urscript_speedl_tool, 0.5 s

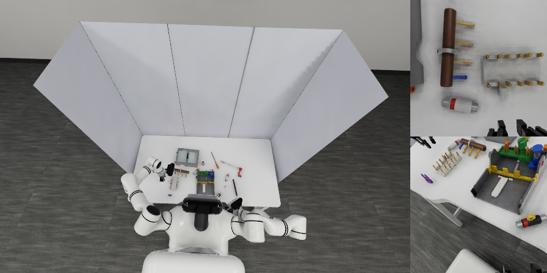R 156 1398 208, -47 83 29, 80 27 54, 32. L -305 1427 441, 0 100 1, -11 1 -99, 22. Camera 1504, 1 87 50, 100 -1 0

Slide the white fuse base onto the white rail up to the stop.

speedl(in_tool([0.000, -0.001, 0.000, 0.00, 0.00, 0.00]), a=5) # right
rq_move(126) # right
speedl(in_tool([0.059, 0.002, 0.046, -0.02, 0.00, 0.02]), a=5) # left
rq_move(168) # left
